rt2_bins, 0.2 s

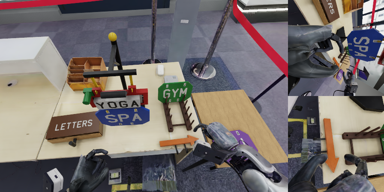R 388 -235 114, 27 49 -83, 96 -6 27, 36, tips 72 96 128, 60 140 130, 38 110 68, 21 117 74, -1 120 70. L 299 97 196, 25 -94 23, -95 -20 22, 41, tips 54 -94 137, 44 -151 138, 17 -115 74, -1 -124 83, -22 -128 77. Camera 227 -36 638, 58 0 -82, -4 -100 -3

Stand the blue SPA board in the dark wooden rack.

0 136 155 149 132 140 132 157 128 128 128 128 128 128 128 128 128 128 128 128 128 128 128 128 128 128 128 128 128 156 128 128 128 128 128 128 128 128 128 128 128 128 128 128 128
